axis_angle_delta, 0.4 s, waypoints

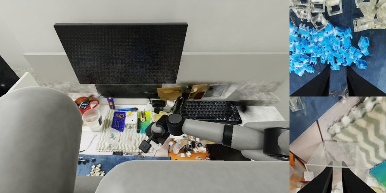R 381 9 41, -1 -1 -100, 63 78 -1, 13. L 171 118 18, -1 0 -100, -100 4 1, 22. Base. Camera 63 62 715, 68 1 -74, 1 -100 0

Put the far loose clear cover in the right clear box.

right position: 0.1 0.1 0.0; rotation: 0.53 -0.75 0.38 0.3; gripper: 0.0
left position: 0.1 -0.1 0.0; rotation: -0.62 -0.79 -0.01 0.1; gripper: 2.4
base: 0.0 0.0 0.0
